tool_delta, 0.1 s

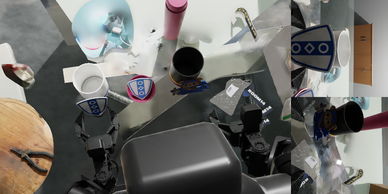R 261 1128 209, -13 69 71, 98 0 18, 94. L -169 1187 211, -19 30 93, 98 -1 21, 79. Camera 1275, 0 98 20, 100 0 0

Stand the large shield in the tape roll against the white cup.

R500500500500500500501 L496500504499504502484
